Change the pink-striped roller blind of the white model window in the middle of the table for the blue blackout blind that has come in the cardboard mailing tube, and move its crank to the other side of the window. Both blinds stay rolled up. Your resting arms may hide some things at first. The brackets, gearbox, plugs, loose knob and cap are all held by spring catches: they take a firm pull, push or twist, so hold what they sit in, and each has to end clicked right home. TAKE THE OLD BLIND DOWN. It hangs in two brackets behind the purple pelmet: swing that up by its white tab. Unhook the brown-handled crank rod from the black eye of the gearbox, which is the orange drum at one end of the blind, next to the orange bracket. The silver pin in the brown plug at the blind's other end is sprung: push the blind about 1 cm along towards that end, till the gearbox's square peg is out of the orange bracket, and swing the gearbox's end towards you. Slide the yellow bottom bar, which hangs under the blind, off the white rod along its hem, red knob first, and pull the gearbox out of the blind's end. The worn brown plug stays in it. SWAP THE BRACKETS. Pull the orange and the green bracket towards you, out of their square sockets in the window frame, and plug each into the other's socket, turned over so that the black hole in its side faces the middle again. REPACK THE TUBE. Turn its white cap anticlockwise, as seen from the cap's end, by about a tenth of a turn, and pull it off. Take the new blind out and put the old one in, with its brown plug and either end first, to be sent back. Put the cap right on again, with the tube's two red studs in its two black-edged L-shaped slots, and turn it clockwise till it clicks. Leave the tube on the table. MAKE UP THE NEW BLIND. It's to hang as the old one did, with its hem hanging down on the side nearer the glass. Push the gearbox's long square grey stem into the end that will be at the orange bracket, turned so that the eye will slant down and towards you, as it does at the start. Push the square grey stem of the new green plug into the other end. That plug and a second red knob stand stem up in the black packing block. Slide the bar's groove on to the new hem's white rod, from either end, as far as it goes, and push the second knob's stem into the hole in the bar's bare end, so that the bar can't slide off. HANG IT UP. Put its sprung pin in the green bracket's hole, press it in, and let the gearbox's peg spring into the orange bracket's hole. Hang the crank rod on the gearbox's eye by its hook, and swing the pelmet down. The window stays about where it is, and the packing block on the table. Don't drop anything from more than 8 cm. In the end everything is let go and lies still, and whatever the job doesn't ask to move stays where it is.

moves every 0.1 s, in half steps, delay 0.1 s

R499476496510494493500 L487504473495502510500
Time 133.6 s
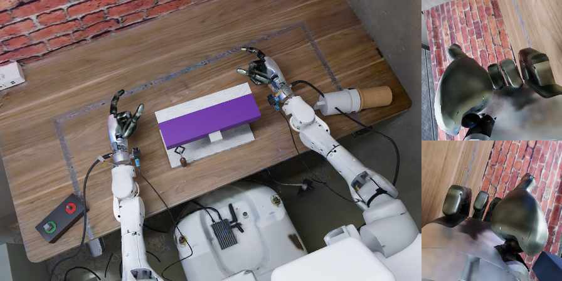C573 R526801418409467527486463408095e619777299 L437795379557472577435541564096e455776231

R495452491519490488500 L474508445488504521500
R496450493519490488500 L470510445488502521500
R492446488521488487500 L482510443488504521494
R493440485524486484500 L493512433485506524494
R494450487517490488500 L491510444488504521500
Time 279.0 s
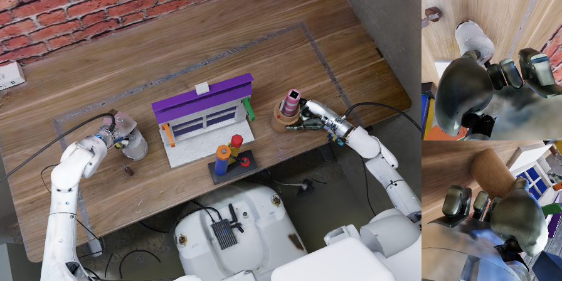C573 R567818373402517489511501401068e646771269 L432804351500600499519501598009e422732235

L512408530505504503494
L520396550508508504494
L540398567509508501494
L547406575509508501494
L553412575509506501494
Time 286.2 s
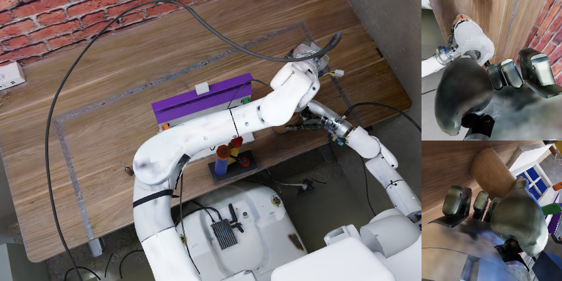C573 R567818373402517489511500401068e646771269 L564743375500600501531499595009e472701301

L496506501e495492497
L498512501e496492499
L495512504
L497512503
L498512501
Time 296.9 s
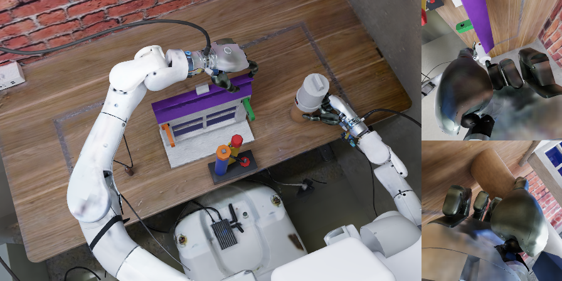C573 R587817384404519519481498402068e647770260 L518742372535593491568481571040e438706281

R537484530504516501490 L442490497497490490506
R542486533504518501490 L422490500495486491500
R529484524505514503490 L449496499496490495500
R515490514503506503490 L449498499496490495500
R507496510 L441496498495490491500
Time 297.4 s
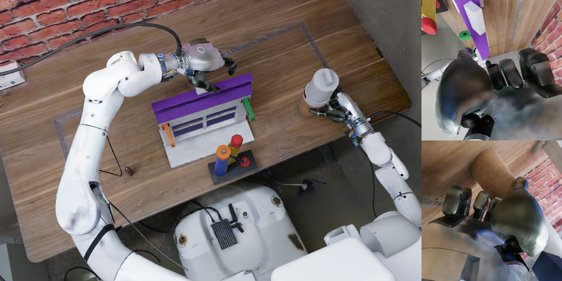C573 R593818388406518528471499404068e646770258 L506739371543590491560479577045e433708275

R507502510 L422498500495486491500
R507502508 L448500500496490495500
R506502506502502499531 L449502499496490495506
R508502506502504499531 L441500498496488493506
R508500506500504500522 L420504500496484493500
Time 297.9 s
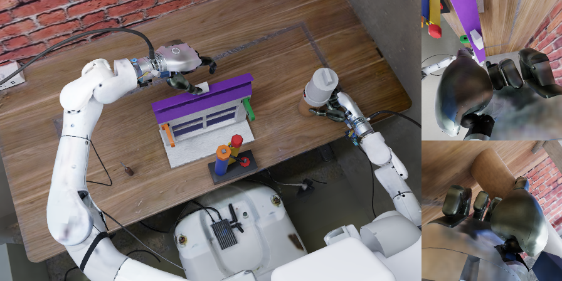C573 R593819388406518528471500404080e646771259 L492739371549587492552478583048e430709271

R504488507 L448504500498490494500
R502484508 L449508499496490495500
R502488506 L440508496496488493500
R502490506 L422512498494484494500
R501494504 L449510497496490495500
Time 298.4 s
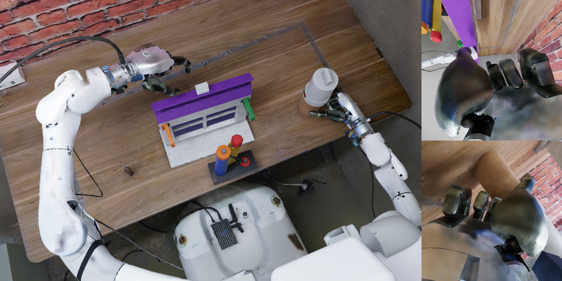C573 R593819389406517530470500405093e646771259 L476739370555583495541478589049e427711266

R520492496 L453516496496488495506e493518483
R539490490 L442520495495484491506
R550494486 L427524494493480490500
R536502488 L453518496494488495500
R536496488501498496500 L456526495494486495505
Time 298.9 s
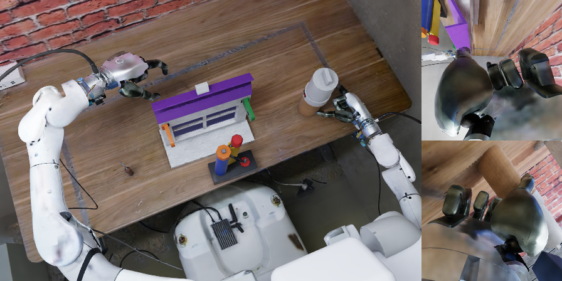C573 R600816387406517530470501405093e648769258 L462743369561580499528480594054e424714260

R543488484503496495500 L451536491495482491505
R556484486503496495500 L437548487493478490500
R537496490 L463532489494486494500
R524474497508494493500 L475536489494486495500
R517446495514488491500 L477544486496482493500
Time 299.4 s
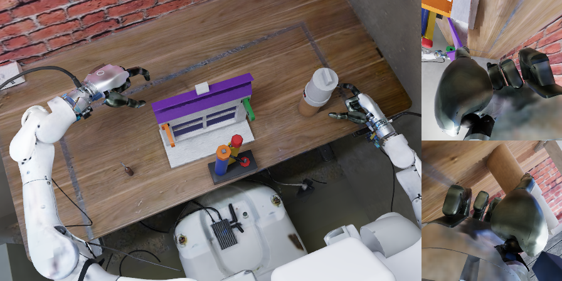C573 R608812385406519527473504404093e652765257 L451751368565576504513483598058e422717253

R523430499517486488500 L468564479491478492500
R515458500510492493500 L482546483492486496500
R504456501511492494493 L496548480494488495500
R497444499514486491493 L500554481494482494500
R499426503520484490500 L497576470490478495500
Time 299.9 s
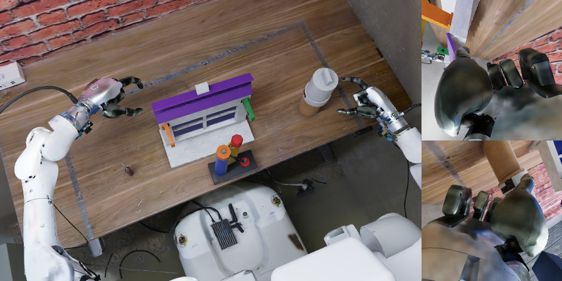C573 R611799384405523520484518403090e656761259 L446761365568572512496487599058e420719242

R501452502513492494500 L503552476492488496500
R496458499513492494493 L511550475494488495500
R486450496516488491493 L516558478494482495500
R483434499520486490500 L519576467490482495500
R489456499513492494500 L517552476492490496500
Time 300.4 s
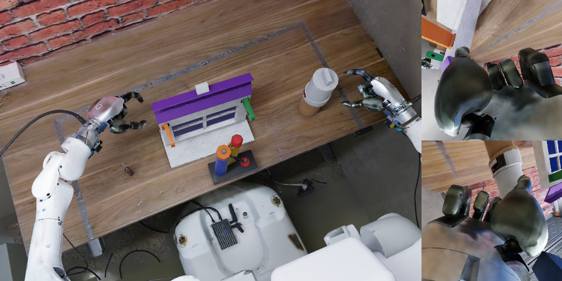C573 R609782384405527513497534406081e659758262 L447778359568570520478494597058e419720230

R485462499513492494493 L518550477493490498500
R476456497516490491493 L522556476493484498500
R470440499520488491500 L529572466489484499500
R481460500515492493500 L523550474493492498500
R474464498514490491494 L513518488e503512489
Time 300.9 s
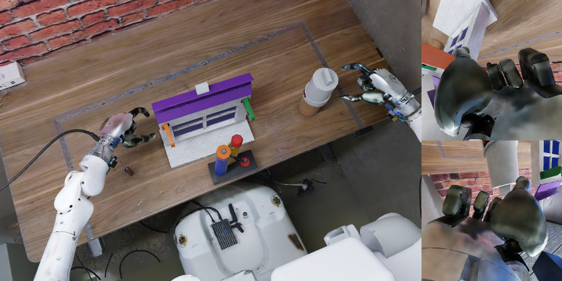C573 R604772384405531509506545411074e660756265 L451790354567571523468499595058e420721224

R462454493520488490494
R460448494522488489500
R455456491522488489494
R446458490523488486494
R451462491520490490500
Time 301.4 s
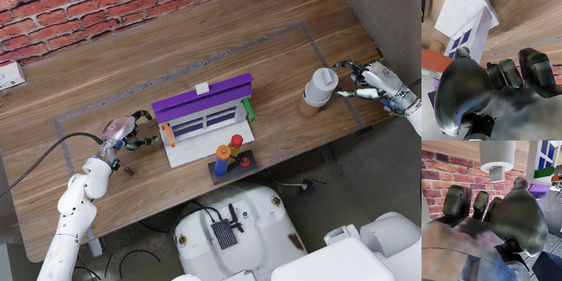C573 R594762382408539506520558421062e660756268 L452791353567570523468500595058e420722223

R448466489519490488494
R441472487520488485494
R443472487519490488500
R441478485519490486495
R434486483520490483494
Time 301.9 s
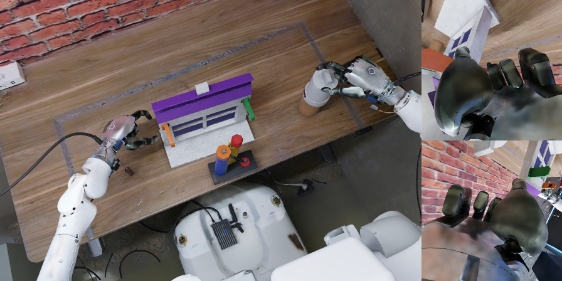C573 R581755379413549505534567434053e659756271 L451791353567570523467500595058e420722223

R436486483519490486500
R433488481516488484495
R431494480517488482495
R433496480517490482500
R433500480515490482496
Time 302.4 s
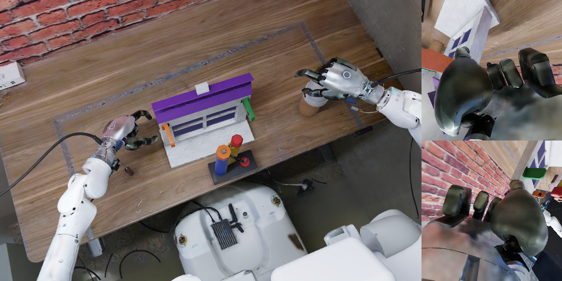C573 R564752374421561507550570450043e658757276 L451791353567570523467500595058e420722223

R428502479515488482495
R428502477515488482500
R429506476515488481500
R428508477515488481500
R429508476513488481500
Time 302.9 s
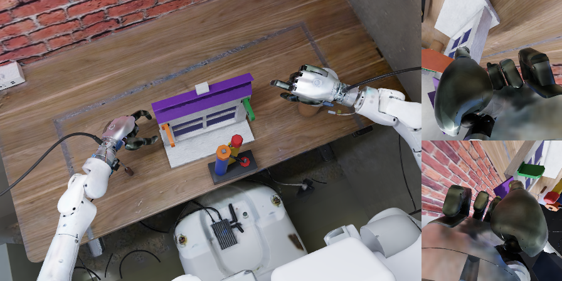C573 R547753369431572509565567465038e657755284 L451791353567570523468500595058e420722223

R429510476513488481500
R429512476515488481500
R429514474513488481500
R429514474512488479500
R429516474512488479500
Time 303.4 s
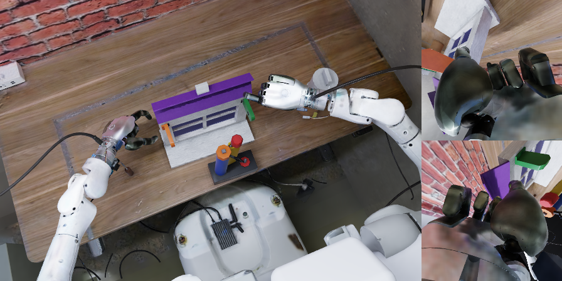C573 R530756364443582512579558479038e655750297 L451791353567570523468500595058e420722223

R429516474513486481500
R429518474512486479500
R429518474512486479500
R428514473513486481500
R428514473513484481500
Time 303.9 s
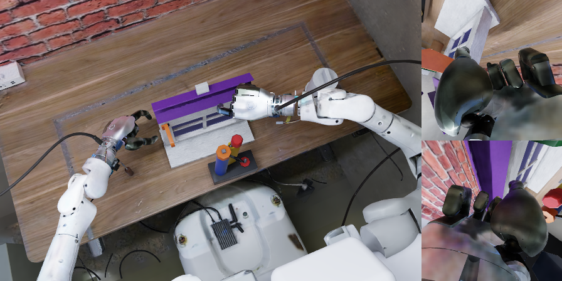C573 R513760359458589516590544494038e646746314 L451791353567570523468500595058e420722223

R428514471513484481500
R429516476511486482500
R429518476511484482500
R429518476513484481500
R429518476513486481500
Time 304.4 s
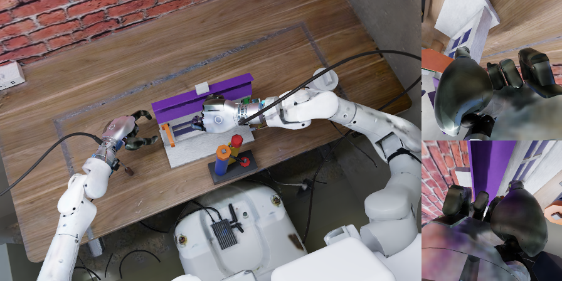C573 R496764352471593522596528510038e625748329 L451791353567570523468500595058e420722223

R429518476513486481500 Le503510495
R431520476513484481500 Le503510495
R436520478512486484500
R460514487507492489500
R468512491506492492500 L501498504
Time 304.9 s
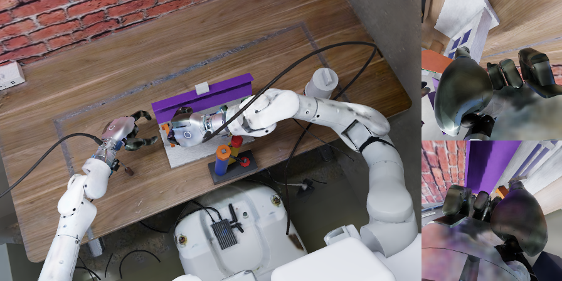C573 R480768346481594529596512524038e604746337 L451791353567571523467500595058e420723222

R468512493508492491500
R469512489508494491500
R475510493506496492500
R479508494505496494500
R484506497503496497500
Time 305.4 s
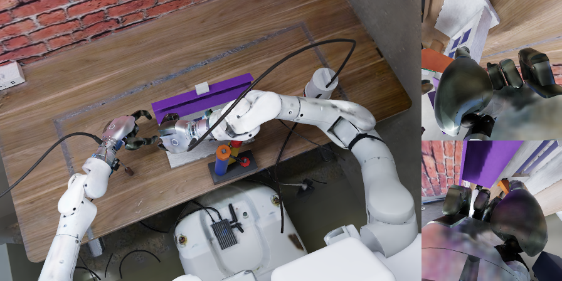C573 R473770344485593533595505530038e594744339 L451791353567570523468500595058e420724222

R487508498503498495500
R485508499503498495500
R484506497503496497500
R487506498503498497500
R493504498
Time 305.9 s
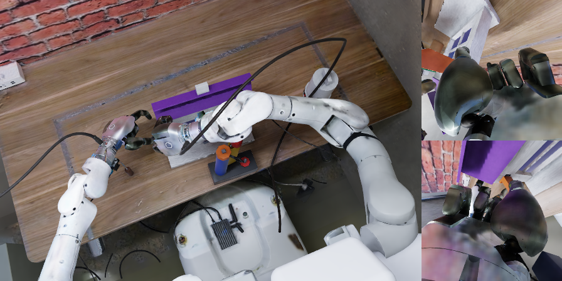C573 R469771343487593535594501533038e589742339 L451791353567570523467500595058e420724222

R498504501
R499504503
R499502503e501492504
Re501492504
hold
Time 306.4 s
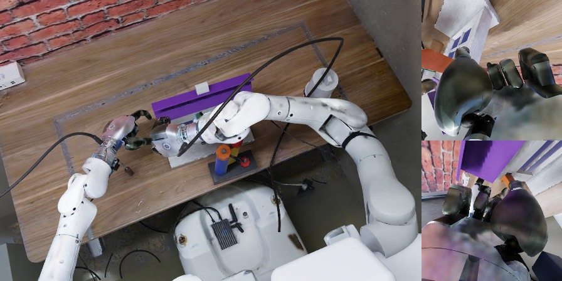C573 R468771343487593535594500533038e588742340 L451791353567570523467500595058e420724223

hold
hold
R499516504502498499500 L511512503
R499528509 L523524507
R501524508 L520518504
R501522508 L520516502
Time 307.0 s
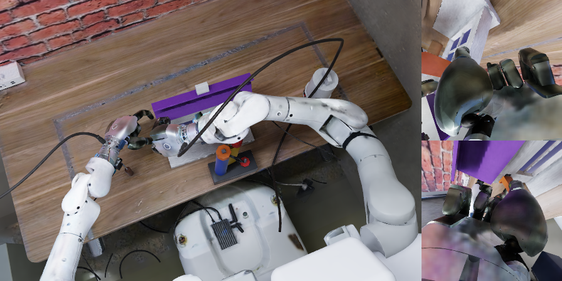C573 R468774344487592536594500534038e589742339 L453793354567571523467500595058e420725224

R499522509503500501500 L516516505
R501524508 L521518506
R501516502 L515512501
R501510504 L511510501
R500512506502500499500 L509510503
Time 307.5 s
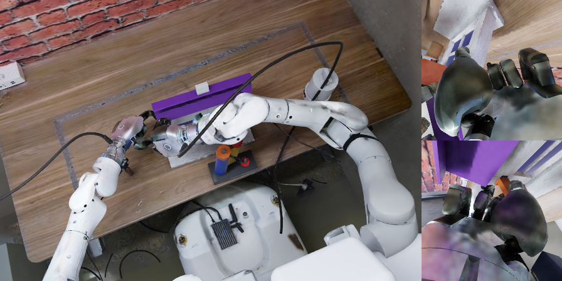C573 R468778345487592537594500534038e590744338 L457797355567571523468500595058e421727225

R500514506 L514512504
R501516504 L511512503
R499514504501498502500 L511512503
R502512506 L509510501
R503508503502500499464 L504504501
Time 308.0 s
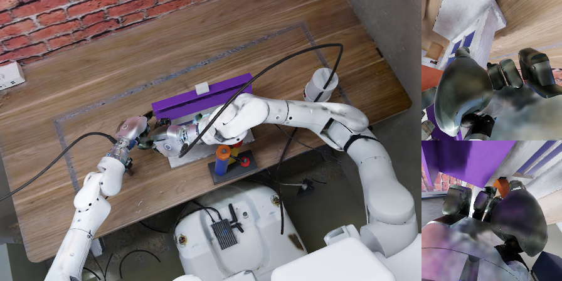C573 R467781346486592537594501534038e590745338 L459799356567571523468500595058e421729226

R501502502502500499464
R500500500500500500495
R500500500500500500495
R500500500500500500495
L500500500501498502460
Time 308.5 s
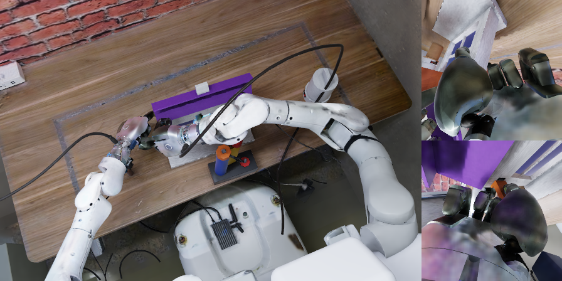C573 R467782346486592538594500534009e591745338 L460800356567571523468500595058e421729227

L500500500501498502460
L499500498500500500467
L500500500500500500467
L500500500500500500467
hold
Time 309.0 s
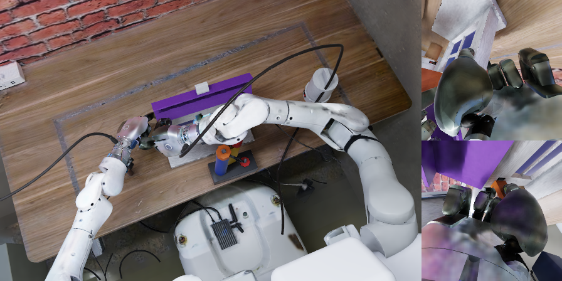C573 R467782346486592538594500534009e591746338 L460800356567571524467500594036e421729226

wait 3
R502500493
R506500486
R506500486
R501502483
R502502480
R503502482
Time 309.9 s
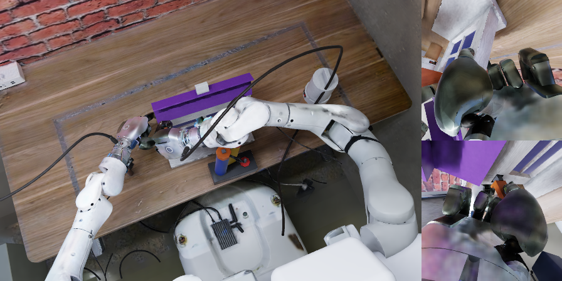C573 R468782344486591538594500534009e591746337 L460800356567571524467500594036e421729226

R502502480
R504502480
R504502480
R504502480
R503502478
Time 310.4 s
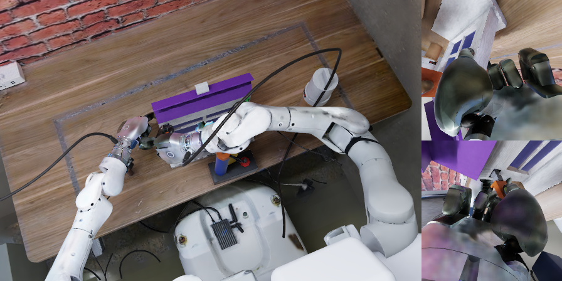C573 R469782341486591538594500534009e592748337 L460800356567571524467500594036e421729226

R503500484
R503500491
R501498496
hold
hold
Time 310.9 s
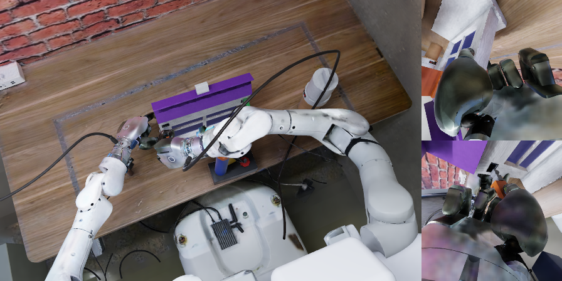C573 R470782338486592538594500534009e593749336 L460800356567571524467500594036e421729226

hold
R517490476 L499500498500500500529
R535484453501502502495 L500500500500500500529
R527486460 L500500500500500500521
R534478476501502502495
R551464488503504503495
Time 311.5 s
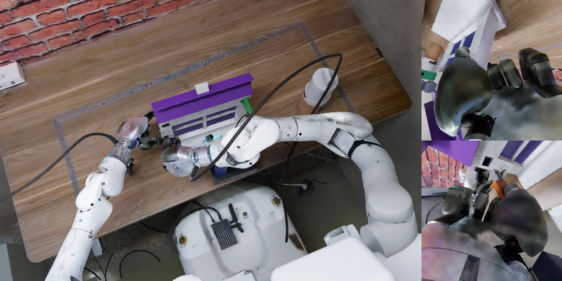C573 R475780331486591538594500534009e596751335 L460800356566571524467500594058e421729226

R558456486506502505495
R560456489 L488486495
R560456498503502503495 L474472490
R559456506504504505495 L462460491
R561458506502504506495 L462458493503504501500
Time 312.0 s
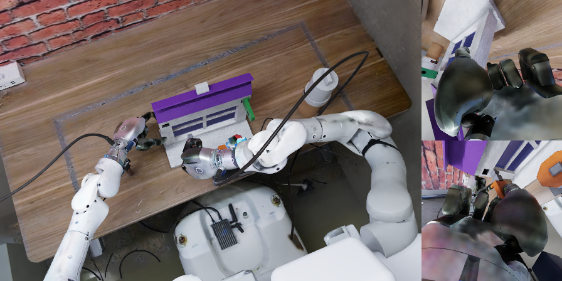C573 R490770329485590540595501532009e609748335 L457797354567571523467501594058e421727225

R564460509501504504495 L467460494503506501500
R563460513503504503495 L463460495503506503500
R562462516503506503495 L469458495507514502500
R565466519501506502495 L473456496509520501500
R566470521501506502495e583450478 L476458497509522501500
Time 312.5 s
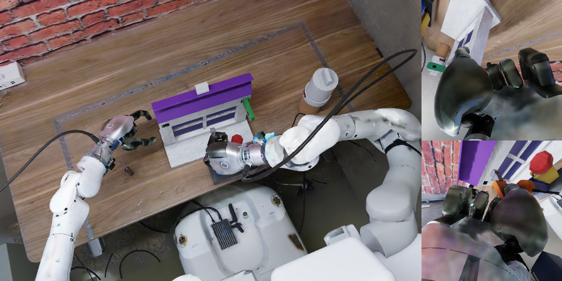C573 R507762330485590541596503529009e626741333 L450788351569571518477498597058e420724224

R566478529503508501495 L481454500509522501500
R567486531501510502495 L484452501509522501500
R569490531500512500495 L485450500509522501500e505518534
R566504536499514498495 L487448500509520501500e505518536
R562516537499514498495e560484437 L489446499511520501500
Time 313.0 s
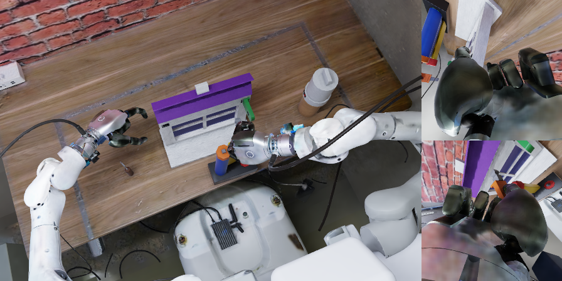C573 R523758337487590541598504521009e646730323 L447777349570571507498491600058e420726232

R562524537497514499495e544510435 L493450498511522501500
R554536537497516499495 L496444499511522501496
R548546539497518497495 L497442499511522503500
R546552532495516497495e505574456 L499442498511522503500
R539554532497514499495e499584456 L505442496510520505500
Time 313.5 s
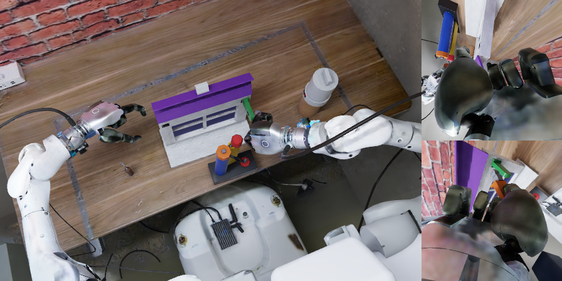C573 R537767345494591541600502509009e656732309 L447764346570571498519483597057e421727242

R533558530497516499495 L511442496510520505500
R534562527496516499495 L513438494510522505500
R531564524496514499495 L521444493511522509494
R529566524497514499495 L527444493511520509494
R526568523497514499495 L531440492511522509500
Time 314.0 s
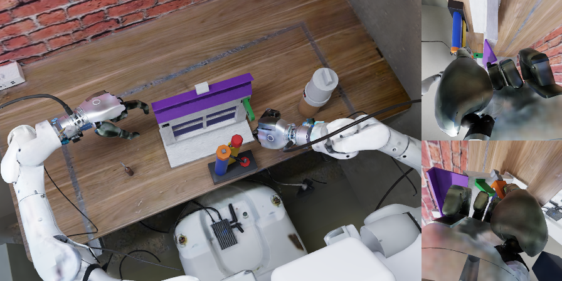C573 R545782353501592540600501496009e656747299 L450751344565575491538477590052e423723251

R516544510497508499495 L520462496506514506500
R515546508497508499495 L530466497507512508500
R518556517498512501495 L545462490508514512500
R522572516496514501495 L553446489512518513500
R521572514498514501495 L558454492513516515491
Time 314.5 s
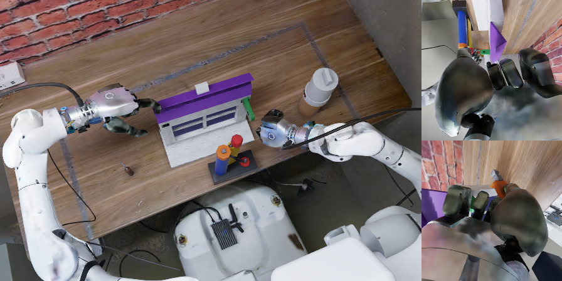C573 R550796358505592539599501485009e656754290 L460740341556582488554475581051e422718252

R521574514497512499495 L566468496512514519491
R521574512497512499495 L572470494512514517500
R521574514498512501495 L574478495512514517500
R518574511498510501495 L575490499512512519500
R521576512497510499495 L576496501512512519500
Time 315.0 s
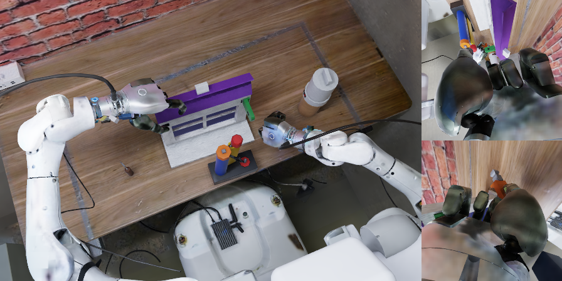C573 R555812363509592539597501475009e655759283 L476736341541591490565479573042e421715252

R513548506497506499495 L550492499507508510500e504508511
R513548506498506501495 L549500501509508508493e507512515
R515558514501508502495 L559516508511510513493
R523574512497510499495 L578520507511514515500
R514548504 L549508503507508508500
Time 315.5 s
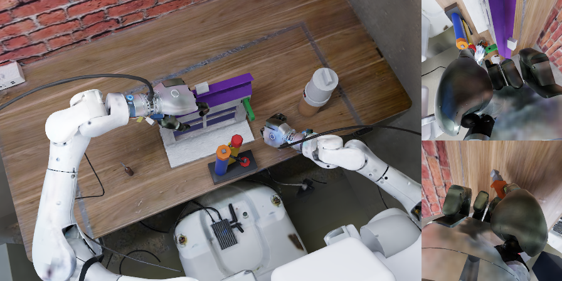C573 R559826366512592538595501469009e653763279 L490739342528596495573483566035e423716255

R504518501 L545512504509508508500
L552526513513508515500
L572530509513514515500
L547514504509510508500
L544518507509508508500
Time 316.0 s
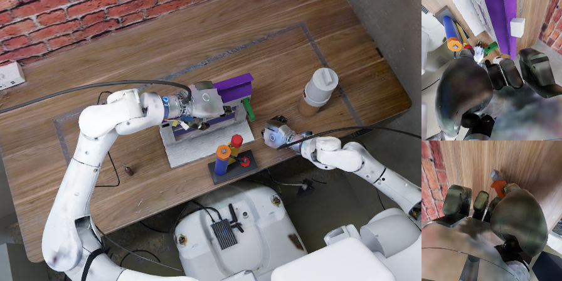C573 R560830366513592537594500467009e652764278 L502744344516599502580486558035e425718261

L551532515512510513500
L564536511512514513500
L562540512514514512500
L561542514517514514500
L558540511512514513500
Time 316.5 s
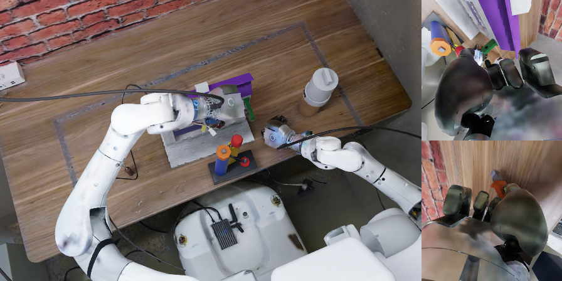C573 R560830367513592537594500467009e652764278 L514753349504599514586490550035e430722268

L557540513512514513500
L554542517515514514500
L551540509514514510500
L534524502506510505500
L526520502504506505500
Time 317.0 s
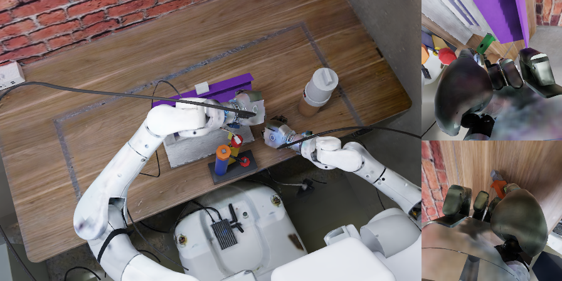C573 R560830367513592537594500467009e652764278 L525763353494596526592495539035e437727276

L524520509509506508500
L527520506506506506500
L523518501503506503500
L518514503503504503500e516516510
L514512504503504503500e515516508
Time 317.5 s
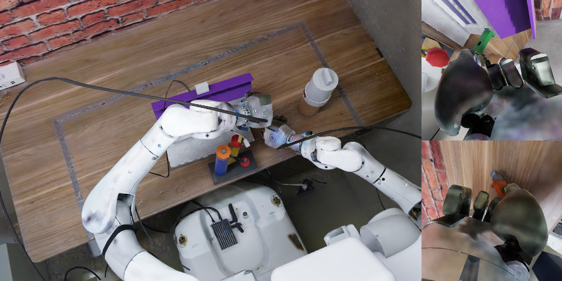C573 R560830367513592537594500467009e652764278 L530768355490594532594498535035e440730279

L514510504503504503500
L512510505503502503500
L513510502503504501500
L513508500503504501500
L508504499
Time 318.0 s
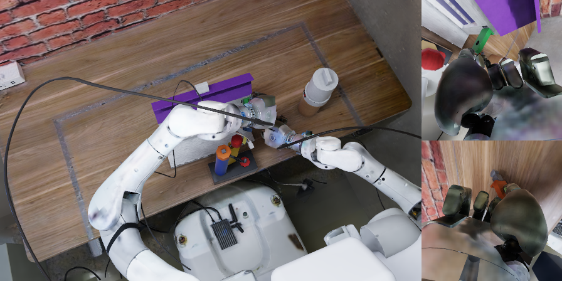C573 R560830367513592537594500467009e652764278 L532771357488593535594500533035e443732280

L506502498
L504500499
L504500499
hold
hold
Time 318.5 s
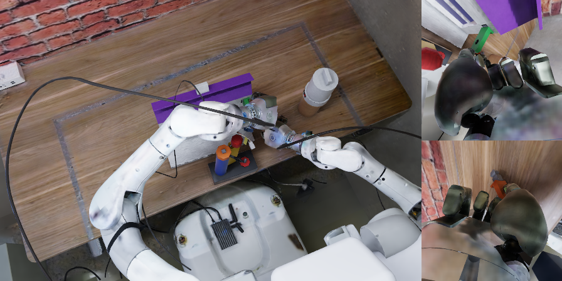C573 R560830367513592537594500467009e652764278 L533771356488593535595500532035e443732281

hold
R500506500
R500514500502500499495
R500518500
R501518496502500499495
R501512497502500499529
R501506496499498498529
